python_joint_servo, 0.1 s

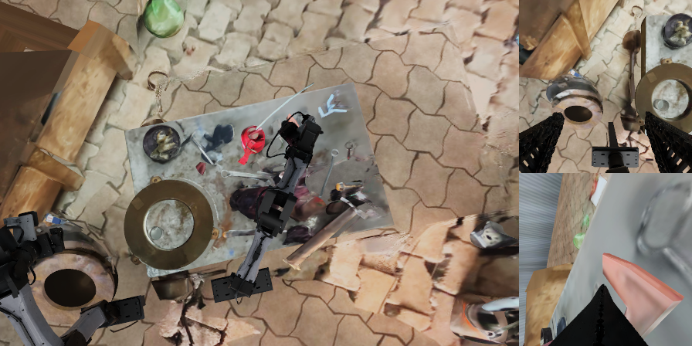R joints -37 145 105 -7 -39 35, 549 -507 13, 80 17 -57, -44 -47 -76, 0. L joints 13 78 98 -84 5 11, 277 281 306, 45 2 -89, 1 -100 -2, 94. Camera 117 -317 1457, 18 -4 -98, -21 -98 0
right.servo_j([-0.643, 2.538, 1.839, -0.115, -0.674, 0.611])
right.gripper.move(0.000)
left.servo_j([0.223, 1.353, 1.710, -1.462, 0.087, 0.190])
left.gripper.move(0.094)

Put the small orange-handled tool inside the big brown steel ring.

right.servo_j([-0.678, 2.517, 1.834, -0.214, -0.642, 0.560])
